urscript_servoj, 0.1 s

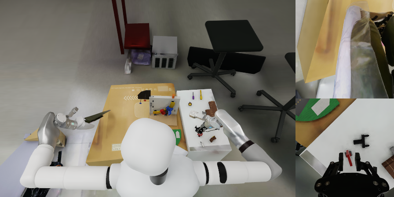R joints 11 75 -26 -110 -25 -23 64, 359 -328 85, 20 19 -96, 77 -63 3, 23. L joints -38 85 55 -82 -31 0 -66, 384 417 113, 19 -48 -86, 19 -84 51, 70. Camera -160 33 1250, 56 -1 -83, -4 -100 -1
servoj([0.1932, 1.3029, -0.4547, -1.9154, -0.4333, -0.4038, 1.1205]) # right
rq_move(170) # right
servoj([-0.6557, 1.4779, 0.9519, -1.4320, -0.5474, 0.0067, -1.1524]) # left
rq_move(0) # left

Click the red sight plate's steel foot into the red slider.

servoj([0.2770, 1.2393, -0.4900, -1.8814, -0.4475, -0.4926, 1.2493]) # right
rq_move(167) # right
